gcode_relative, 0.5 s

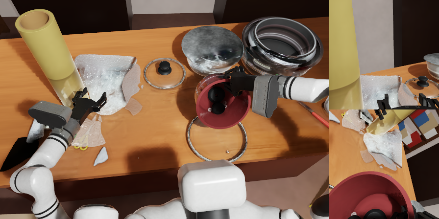R 434 -97 236, 60 61 -52, 65 0 76, 11. L 432 317 183, 93 -27 -25, -29 -96 -4, 62. Camera -60 102 816, 55 -2 -83, -4 -100 0

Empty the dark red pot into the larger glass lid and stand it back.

T1 G91 G1 X-20.4 Y13.6 Z-8.7 A-0.7 B-16.4 C12.6 S0.0
